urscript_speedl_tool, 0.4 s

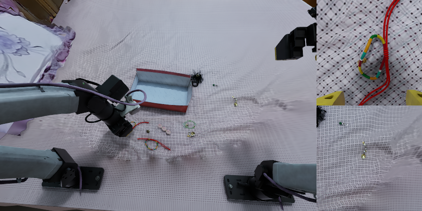R 370 234 324, 4 86 50, 100 -1 -6, 94. L -155 503 267, 17 97 14, 68 -1 -73, 52. Camera 548, -2 81 59, 100 3 0

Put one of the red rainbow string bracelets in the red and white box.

speedl(in_tool([0.000, 0.000, 0.000, 0.00, 0.00, 0.00]), a=5) # right
rq_move(0) # right
speedl(in_tool([0.009, -0.001, 0.055, 0.00, 0.00, 0.00]), a=5) # left
rq_move(115) # left
